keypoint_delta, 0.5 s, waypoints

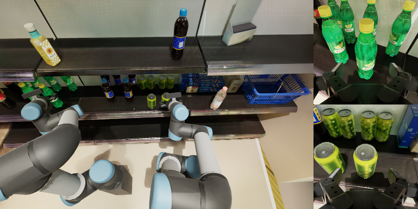R 95 818 591, -13 67 73, 99 0 17, 85. L -697 769 573, -39 57 72, 88 -1 48, 85. Camera 960, 1 82 57, 100 -2 0

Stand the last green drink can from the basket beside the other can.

done
